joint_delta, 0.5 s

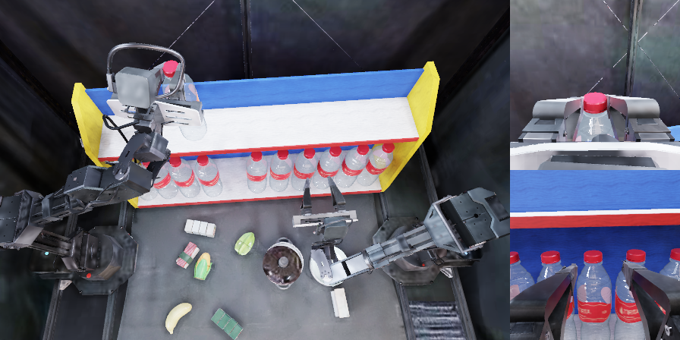R joints 17 3 37 -91 109 129, 129 -164 287, 98 4 21, 4 -100 0, 45. L joints 4 -6 -22 83 77 -62, 239 137 581, 99 -17 0, -17 -99 -1, 23. Camera -169 -8 1038, 41 0 -91, -3 -100 -1

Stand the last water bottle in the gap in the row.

R500500500500500500501 L431487507540561499477
